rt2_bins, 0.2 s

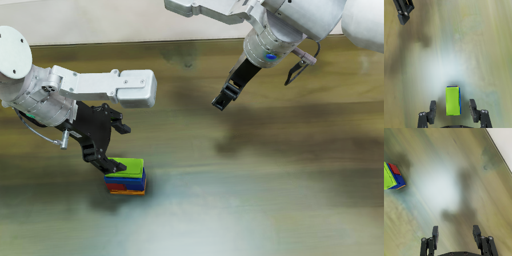R 500 -46 187, 16 26 -95, 85 -53 0, 57. L 417 133 165, -6 -47 -88, -99 11 1, 57. Camera 112 40 843, 44 -3 -90, -7 -100 0

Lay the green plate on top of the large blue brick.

1 128 128 128 128 128 128 43 128 128 128 128 128 128 45
